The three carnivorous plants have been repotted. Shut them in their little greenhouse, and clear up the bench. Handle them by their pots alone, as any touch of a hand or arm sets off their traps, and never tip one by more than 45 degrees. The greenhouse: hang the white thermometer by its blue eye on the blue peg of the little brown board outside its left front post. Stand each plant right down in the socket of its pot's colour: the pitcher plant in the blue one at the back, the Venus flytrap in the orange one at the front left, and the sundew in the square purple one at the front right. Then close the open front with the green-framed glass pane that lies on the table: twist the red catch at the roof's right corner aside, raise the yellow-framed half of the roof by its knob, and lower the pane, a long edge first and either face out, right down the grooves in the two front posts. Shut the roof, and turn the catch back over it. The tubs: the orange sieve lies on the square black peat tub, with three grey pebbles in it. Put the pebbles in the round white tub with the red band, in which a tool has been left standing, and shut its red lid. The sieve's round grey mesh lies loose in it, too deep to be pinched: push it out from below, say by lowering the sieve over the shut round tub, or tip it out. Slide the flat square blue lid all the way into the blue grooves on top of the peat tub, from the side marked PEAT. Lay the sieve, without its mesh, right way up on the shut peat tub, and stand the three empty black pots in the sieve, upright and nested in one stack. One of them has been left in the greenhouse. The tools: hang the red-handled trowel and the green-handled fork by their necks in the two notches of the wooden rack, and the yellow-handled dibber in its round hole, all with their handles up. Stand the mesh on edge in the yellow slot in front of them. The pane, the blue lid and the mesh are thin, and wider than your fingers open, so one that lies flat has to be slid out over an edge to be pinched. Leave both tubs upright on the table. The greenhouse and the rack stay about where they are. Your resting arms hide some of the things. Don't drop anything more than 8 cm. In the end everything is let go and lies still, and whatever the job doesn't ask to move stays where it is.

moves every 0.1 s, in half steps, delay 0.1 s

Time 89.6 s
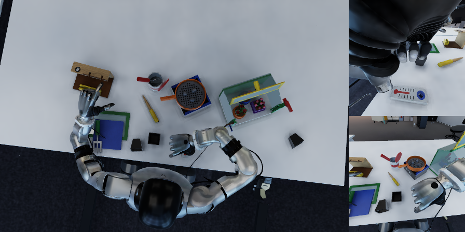C581 R512849268507598482599495514050e565813255 L444830320580517557479418553088e430843250

R517498492493510504500e505450489
R516498494493510504500e506458487
R514498496494510505500e503466488
R511498497494510505500e503476490
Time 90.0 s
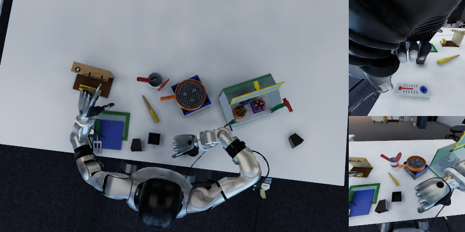C581 R515848267505598479600497509050e567804253 L444830320580517557479418553088e430843250

R509500498497508503500e502486492
R504500501e501494496
hold
R501500504
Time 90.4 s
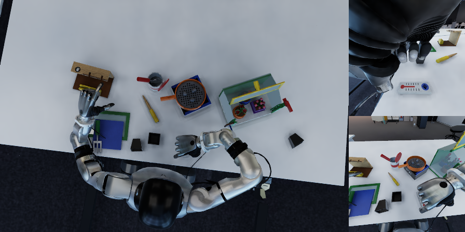C581 R516847267502597477600499506050e567801252 L444830320580517557479418553088e430843250

R501500504
R501500504
R501498504
hold
R502512523
R502524542502502499500
R504528545
